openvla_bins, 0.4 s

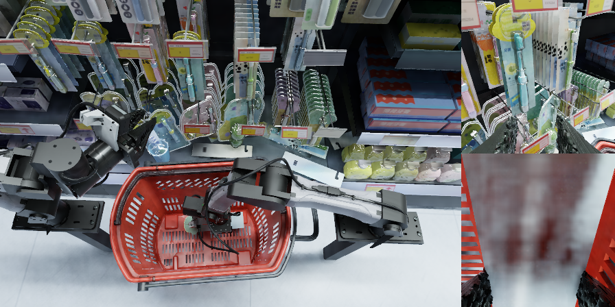R -25 238 1126, 10 37 92, -8 -92 38, 57. L -172 -70 653, 59 -67 45, 80 54 -25, 31. Camera 1222, 2 -44 -90

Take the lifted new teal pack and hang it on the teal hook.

116 111 89 121 109 135 140 128 128 128 128 128 128 86
